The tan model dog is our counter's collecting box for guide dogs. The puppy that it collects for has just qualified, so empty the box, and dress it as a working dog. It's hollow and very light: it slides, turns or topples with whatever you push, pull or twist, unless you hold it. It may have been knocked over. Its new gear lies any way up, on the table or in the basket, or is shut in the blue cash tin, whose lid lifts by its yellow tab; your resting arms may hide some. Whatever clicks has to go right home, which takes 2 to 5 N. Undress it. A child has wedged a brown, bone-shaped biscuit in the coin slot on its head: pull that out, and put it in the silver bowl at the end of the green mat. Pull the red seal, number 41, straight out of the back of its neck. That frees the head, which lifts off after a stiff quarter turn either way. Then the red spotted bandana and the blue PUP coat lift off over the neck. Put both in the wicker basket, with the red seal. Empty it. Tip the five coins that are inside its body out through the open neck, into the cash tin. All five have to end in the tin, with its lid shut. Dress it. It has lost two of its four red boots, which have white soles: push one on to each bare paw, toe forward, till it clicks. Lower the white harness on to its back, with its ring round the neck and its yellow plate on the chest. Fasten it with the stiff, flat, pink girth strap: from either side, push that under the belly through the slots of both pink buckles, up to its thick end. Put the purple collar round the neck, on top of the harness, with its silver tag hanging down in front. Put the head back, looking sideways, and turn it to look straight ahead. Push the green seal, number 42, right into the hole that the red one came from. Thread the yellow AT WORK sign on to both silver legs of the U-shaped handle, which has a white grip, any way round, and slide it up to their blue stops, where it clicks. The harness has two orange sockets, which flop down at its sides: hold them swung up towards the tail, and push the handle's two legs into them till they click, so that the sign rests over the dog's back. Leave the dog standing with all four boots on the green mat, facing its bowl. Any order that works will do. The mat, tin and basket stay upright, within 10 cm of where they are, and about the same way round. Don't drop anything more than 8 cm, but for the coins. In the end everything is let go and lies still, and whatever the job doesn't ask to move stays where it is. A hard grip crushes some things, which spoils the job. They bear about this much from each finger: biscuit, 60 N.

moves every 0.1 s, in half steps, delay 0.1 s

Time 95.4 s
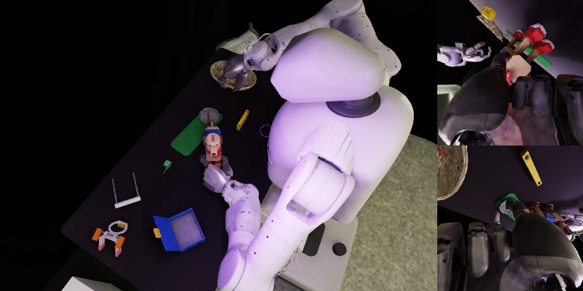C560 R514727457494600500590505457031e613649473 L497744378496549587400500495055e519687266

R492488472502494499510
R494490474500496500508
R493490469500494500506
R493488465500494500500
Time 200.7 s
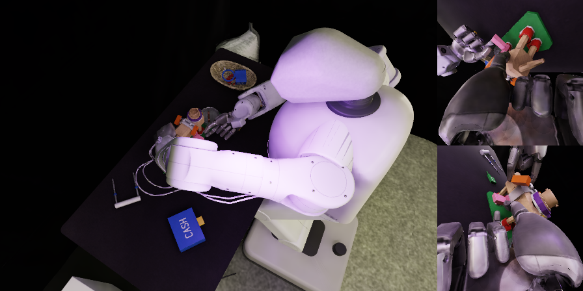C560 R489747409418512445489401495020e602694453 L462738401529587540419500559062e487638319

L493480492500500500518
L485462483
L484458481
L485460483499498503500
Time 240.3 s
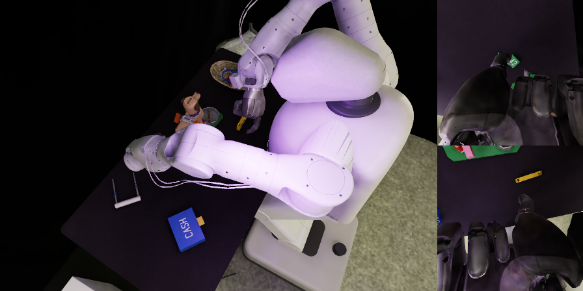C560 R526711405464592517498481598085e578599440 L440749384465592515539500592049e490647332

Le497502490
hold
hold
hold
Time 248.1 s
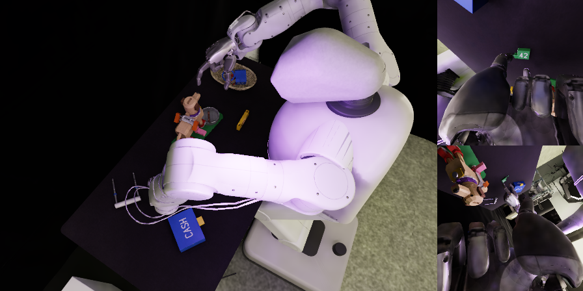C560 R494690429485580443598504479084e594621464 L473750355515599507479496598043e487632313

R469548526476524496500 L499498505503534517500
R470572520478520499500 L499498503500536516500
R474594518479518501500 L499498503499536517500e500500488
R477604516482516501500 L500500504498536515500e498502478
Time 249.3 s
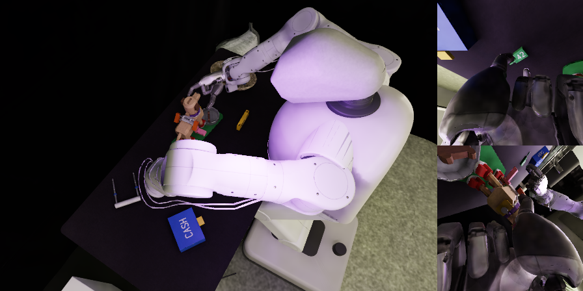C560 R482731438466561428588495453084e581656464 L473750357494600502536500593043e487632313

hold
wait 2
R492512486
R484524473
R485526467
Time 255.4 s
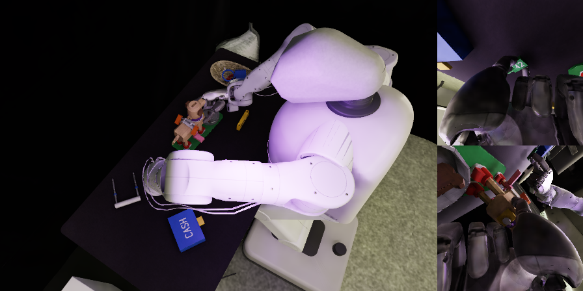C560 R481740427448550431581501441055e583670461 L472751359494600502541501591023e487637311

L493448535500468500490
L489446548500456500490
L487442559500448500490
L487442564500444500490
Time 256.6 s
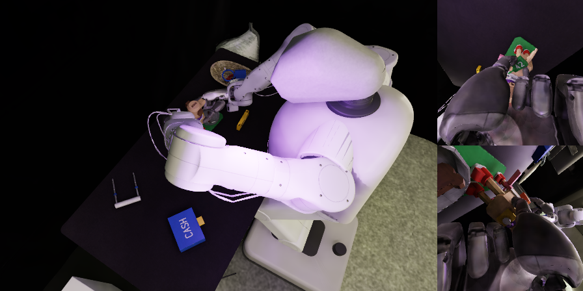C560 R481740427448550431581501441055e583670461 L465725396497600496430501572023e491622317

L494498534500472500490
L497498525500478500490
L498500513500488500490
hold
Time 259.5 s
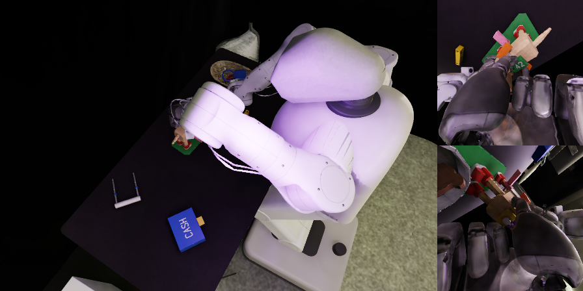C560 R481740427448550431580501441055e583670461 L468724407489599500419491557023e499616337

L506500506
L505500504
L505500504
L506500506e510496513
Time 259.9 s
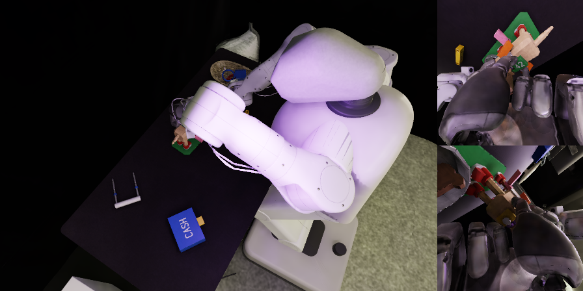C560 R481740427448550431580501441055e583670461 L468724408488599500418490557023e499615338

L506500506e511494514
L507500508
L505500509
L504500507
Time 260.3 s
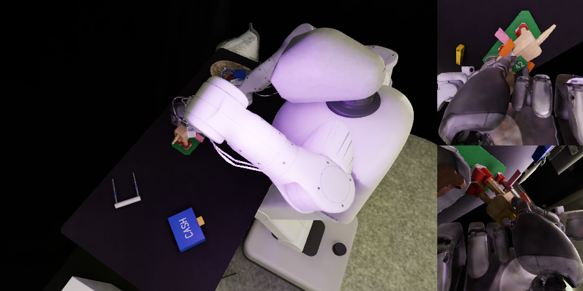C560 R481740427448550431580501440055e583670461 L469724409488599500418491557023e501615339

L505500504
L500500500
hold
hold
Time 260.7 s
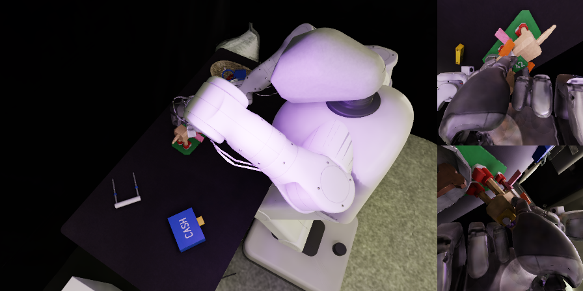C560 R481740427448550431580501440055e583670461 L469724409488599500418491557023e501615340

hold
hold
L501500502500500500522
L501500502500500500522
L500500500500500500513
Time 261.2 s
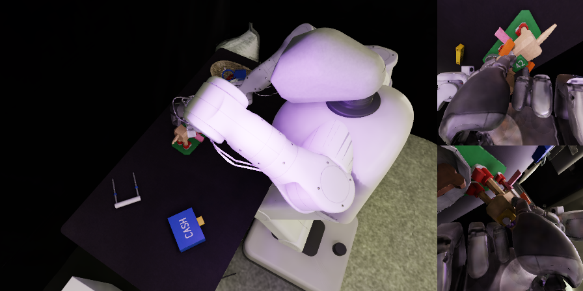C560 R481740427449550430581501441055e583670461 L469724409489599500419491557038e501615340

hold
hold
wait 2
L502480499
L504460500
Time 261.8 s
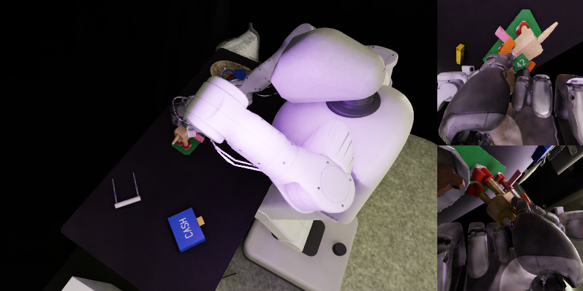C560 R481740427449550431581501441055e583670461 L470723409489599500419491557040e501614339

L500462496
L495470487
L480494470503500501500
L467516457506500499500
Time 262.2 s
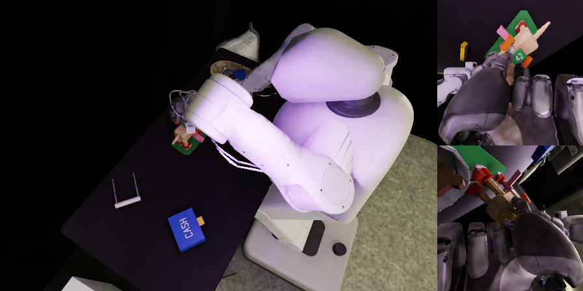C560 R481740427448550431581501441055e583670461 L468717406488599501419490557040e501610334

L451530438506498499500
L439536425506498499500e480516470
L435540418e479522468
L434540416503500501500
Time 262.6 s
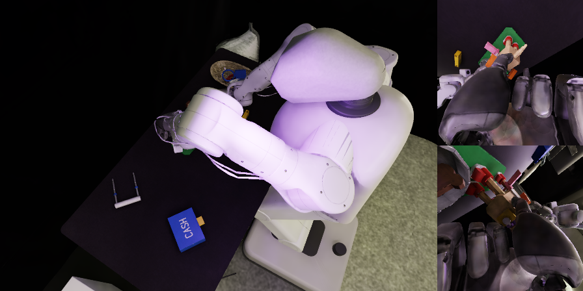C560 R481740427448550431581501441055e583670461 L455725390489599505418488556040e496614327

L434542413501500502500
L431542413497498502500
L433542415495498503500
L434542413494500501500
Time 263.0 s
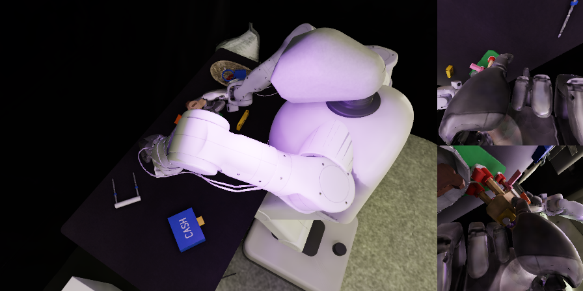C560 R481740427448550431581501441055e583670461 L440734372487599503418487556040e491621320

L434542413491500501505
L433542415488498500505
L436540417486500499500
L437540419486500499500
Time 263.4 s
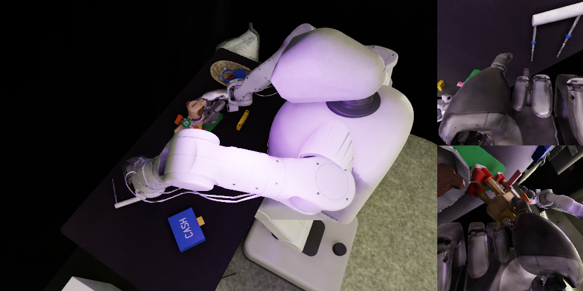C560 R481740427448550431581501441055e583670461 L425742353487599495418492557044e488631316

L447534431487500498500
L459528443489500497500
L471522459490500499500
L481516472493498500500
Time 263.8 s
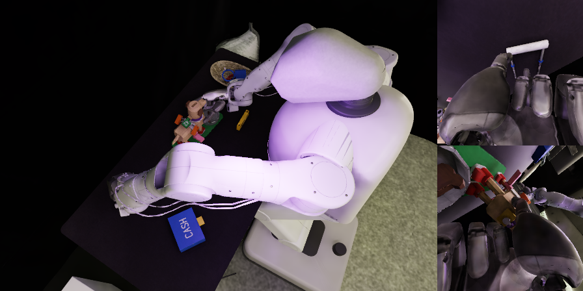C560 R481740427448550431581501441055e583670461 L416748340487598486418497557044e486639314

L490508487
L498502497
hold
hold
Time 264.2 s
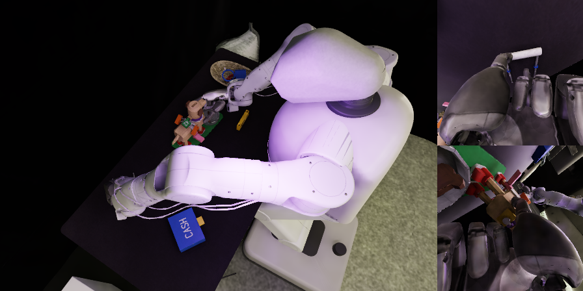C560 R481740427448550431581501441055e583670461 L414749339488598485417498556044e486643314

L498516497
L496534493
L499534494
L498526497
L497518499500502500489
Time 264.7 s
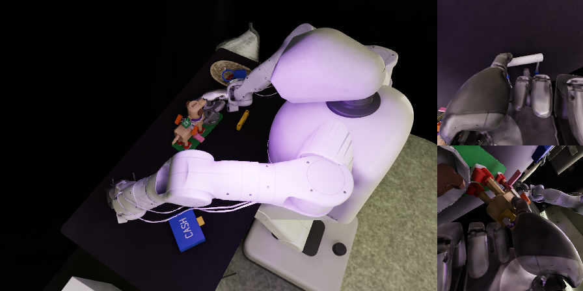C560 R481740427448550431581501441055e583670461 L413756337488598485417498556044e486648314

L500514500500502500489
L501508502
hold
L499500503500500500490
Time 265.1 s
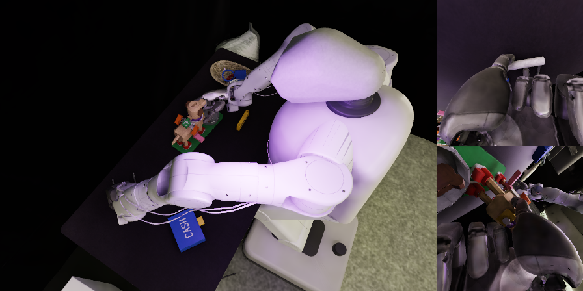C560 R481740427448550431581501441055e583670461 L413758337488598485418499557035e486650314

L498500501500500500490
hold
hold
hold
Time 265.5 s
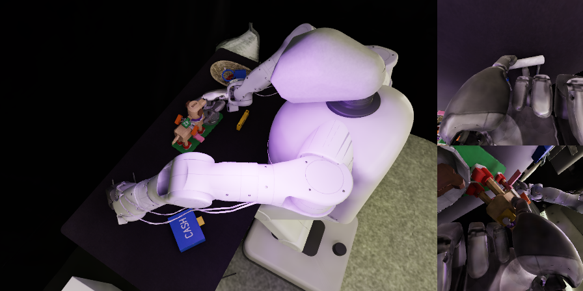C560 R481740427448550431581501441055e583670461 L413758337488598485418498557025e486651314

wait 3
L500502500
hold
L500502500500500500483
L500502500500500500483
L500500500500500500493
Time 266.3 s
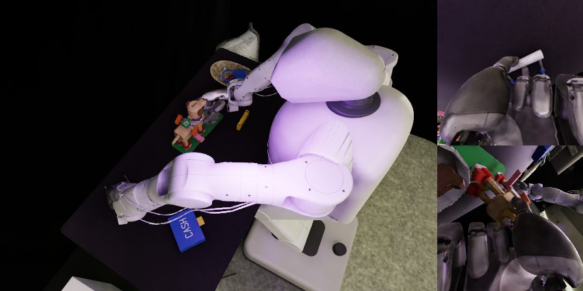C560 R481740427448550431581501441055e583670461 L413758337488598485418498557015e486651314

L500500500500500500494
L500502500500500500494
hold
hold
hold
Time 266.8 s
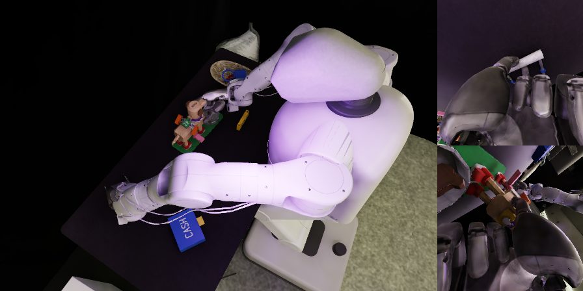C560 R481740427448550431581501441055e583670461 L413758337488598485418498557015e486650314

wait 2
L500484500
L500468500
L497462499
L499466498
L497480499
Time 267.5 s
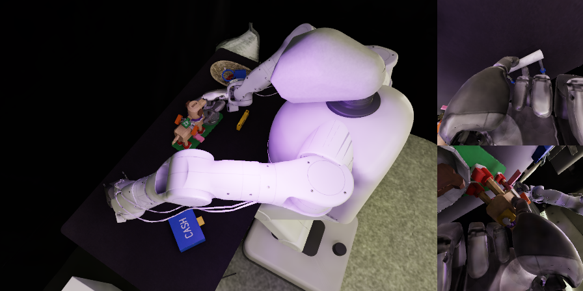C560 R481740427448550431581501441055e583670461 L414751338488598485418499557015e486645313

L497494499
hold
hold
R500500500500500500530
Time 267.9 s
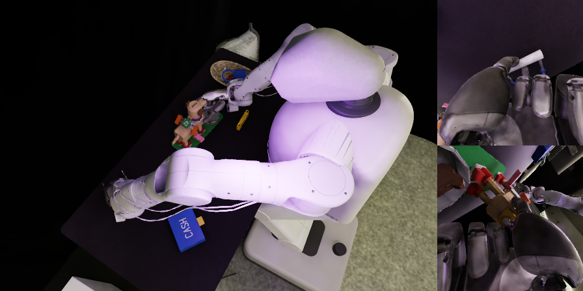C560 R481740427448550431581501441055e583670461 L413751338488598485418499557015e486643313

R500500500500500500530
R511488514500500500520
R523478531
R539474537502500499500
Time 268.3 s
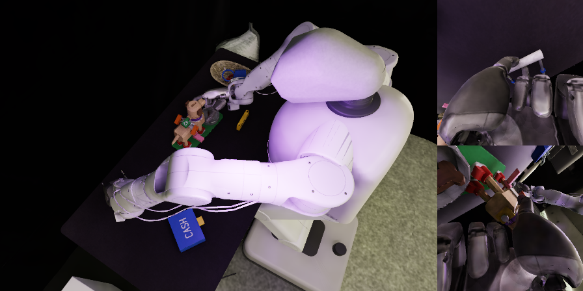C560 R483738430448550431580501441079e586668463 L413750338488598485418498557015e486643313

R549474538505498497500e555474530
R547484532509496495500e552478525
R546494522509496495500
R538500512507498496494
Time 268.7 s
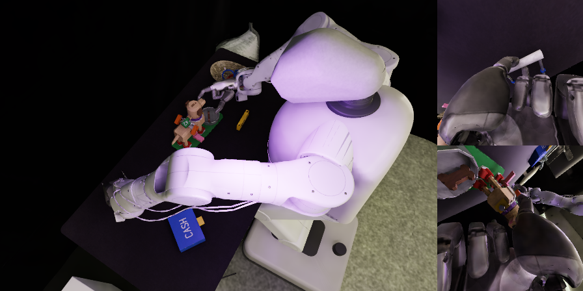C560 R493734436451555432582502443079e595663468 L413750338488598485418498557015e486643313

R528504511505498497494
R527506510507496496495
R532508507507496496500
R531512509504498495494
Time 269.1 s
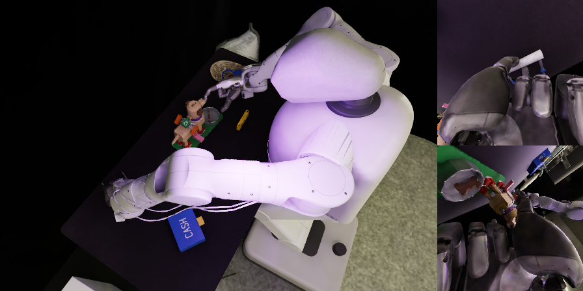C560 R500735438455559434583502445073e600660470 L413750338488598485418498557015e486643313

R529514510504498495495
R530512508505498497493
R530510508505498497495
R530512508507496496495
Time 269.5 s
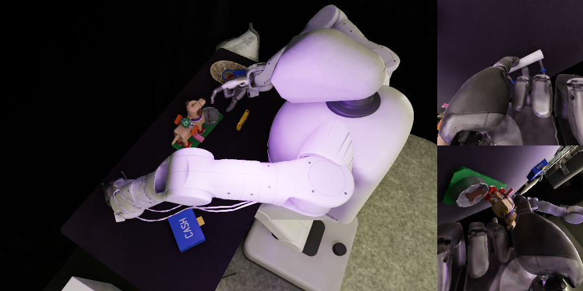C560 R506737440457563435584502446062e603658471 L413750337488598485418498557015e486643313

R533512508507496496500
R530510508505498497491
R525510506505498497493
R529512506504498495500
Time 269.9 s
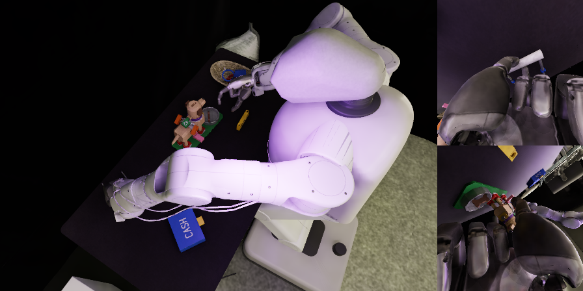C560 R513739442460567437586502448050e608657472 L413750337488598485418498557015e486643313

R537512508506496494500e530500503
R532510507505496497491e529502501
R524508504503500498490
R533512504505498497500
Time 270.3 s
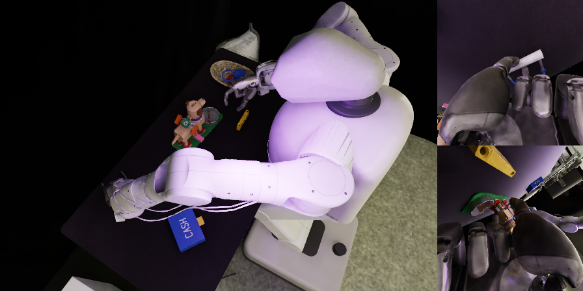C560 R519742443463570439587501450041e612657472 L413750337488598485418498557015e486643313

R545520508509496495500
R552532509509494495500
R556542508508496493500
R547536505506496494500
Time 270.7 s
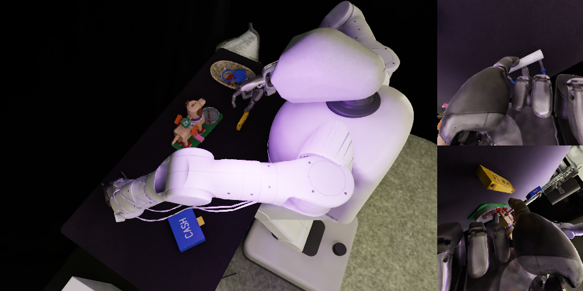C560 R530748445468575442588501453041e616656472 L413750337488598485418498557015e486643313

R534528503505496497500
R517516501
R504504500
hold
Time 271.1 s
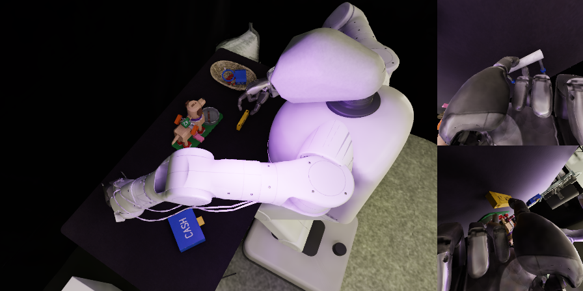C560 R534752445470577443589500454041e617658472 L413750337488598485418498557015e486643313

hold
R496516489
R488532477
R487532475
R489528478
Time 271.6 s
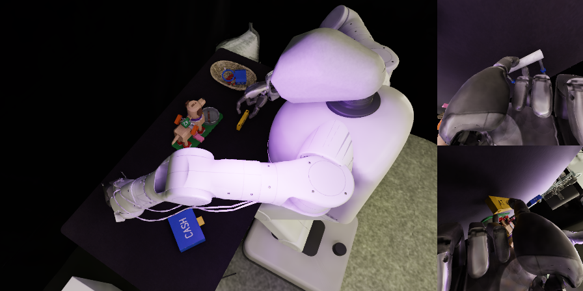C560 R532756442470577443589501455041e613660472 L413750337488598485418498557015e486643313

R494516490
R499504498
R500500500499500498461
R500500500499500498461
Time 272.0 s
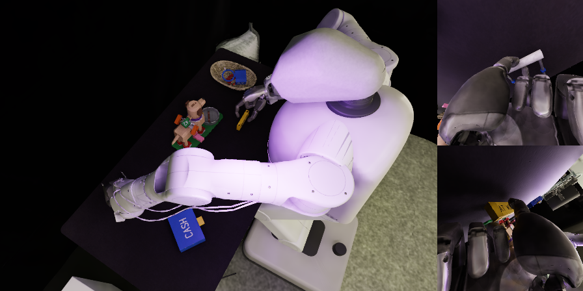C560 R532758440471577443589500455012e611662471 L413750337488598485418498557015e486643313

R500500500500500500491
R500500500500500500492
R500500500500500500492
hold
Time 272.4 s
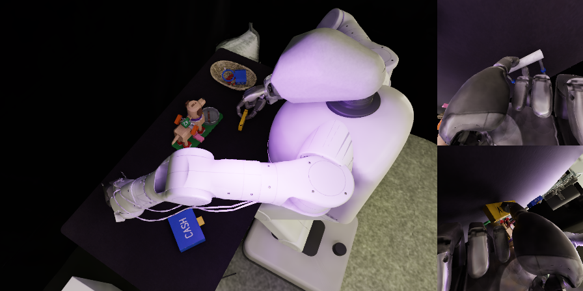C560 R532758440471577443589500454011e612661471 L413750337488598485418498557015e486643313

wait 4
R502484499
R502468499
R499466503
R499468503
R500482500
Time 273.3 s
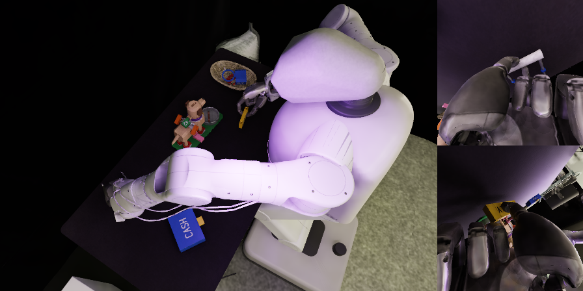C560 R532751440471576443589500455011e614658472 L413750337488598485418498557015e486643313

hold
hold
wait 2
R499494498492500498492 L515494505507498491490
R495486496484500496492 L531486512511494484490
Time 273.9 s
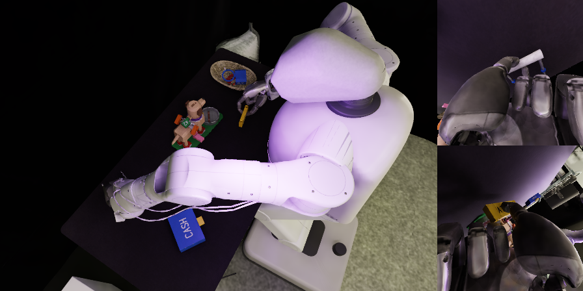C560 R532750440471575441589498455011e615657472 L415750338491599487417500556015e486642312

R493474492475502494492 L550476521519492473490
R492468491469502491492 L566468528525490464490
R489460490463502489492 L582460535530488456490
R487456487458502488492 L596454543535490449490
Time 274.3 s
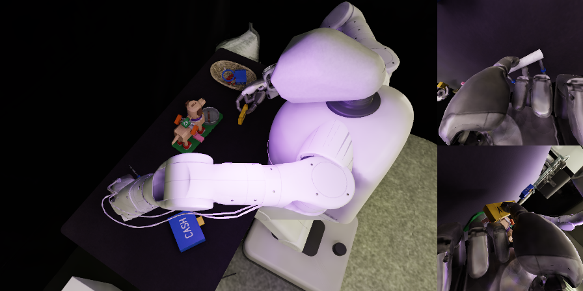C560 R530744438475561425588481456011e616657472 L429744344517598505415513551015e487636305

R487454487456502489492 L601452544536494448490
R488454484456500489492 L601452544535496449490
R488454484455500487492 L601452544532498448490e511508440
R486454485455502487492e505518497 L603452543532502448490e511520440
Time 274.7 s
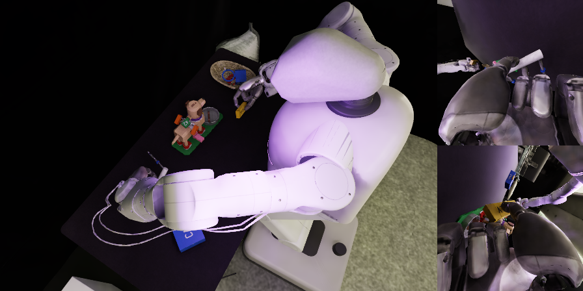C560 R527733435479535409584459465011e615658472 L452733354554579529423533554015e489634294

R486454485456502489492e508522498 L602452542532506448490
R490458487455502487492 L603452543530508449490
R487456487455502487492 L603454543529510448490
R486454485455502487492 L602454542531512447490e524594439
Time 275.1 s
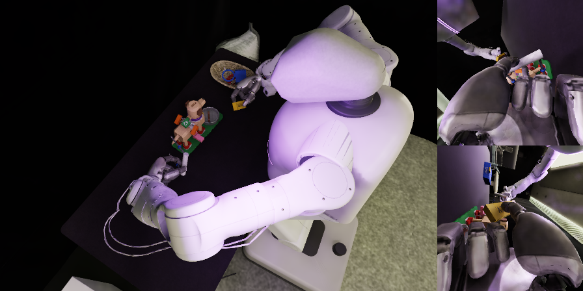C560 R525723431479503402579442481011e615661471 L475723364581543539443546568014e491644284

R486454485455502487492 L601454540531514447490
R489456486456502489492e507518496 L601454540530514445490
R489456486458502488492e510520497 L603456539530512445490
R490458487457502486492 L604456541532512444490
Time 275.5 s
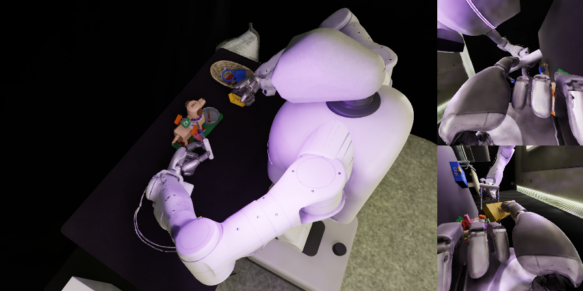C560 R522713428476473407573431502011e615663471 L497712373594497535470546584014e497665277

R490464487464500491492 L599458541531510447490
R492470486472500491492 L594460540530506449490
R490474480483500494492 L575466532525502460490
R490480476492500498492 L559474525521500469490
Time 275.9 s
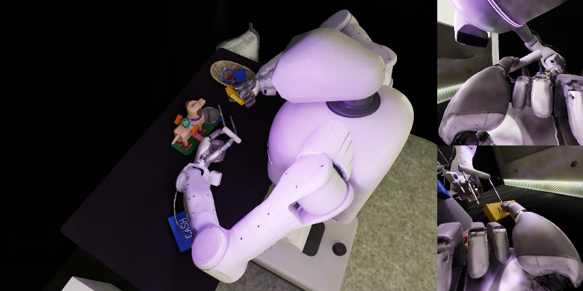C560 R520706425474455415568429517011e615664471 L517704381587457526489534593014e505682278

R491484477 L542480519515500479490e539554507
R492488479e506506499 L533486513511500484490
R496494489e506508499 L516492507505500490490
L504498502
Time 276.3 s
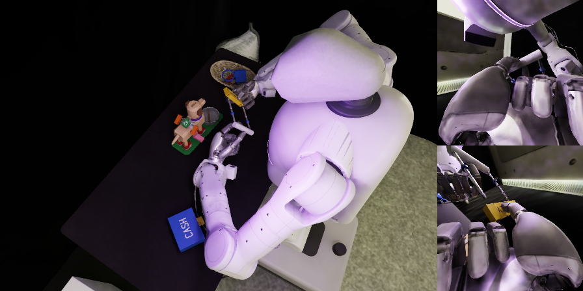C560 R518703421474453416568429518011e615664471 L523701384581445522493527596014e510690280

hold
hold
R502496499505504492492
R505494497508508486492
R508494498508510486492
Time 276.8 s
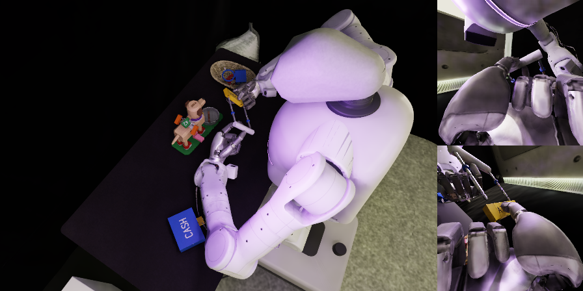C560 R519703420469458415564425514011e618663471 L523701384580445522493527596014e511691280

R509494495508510486492
R507496491505506492492
R503498486
R502500485
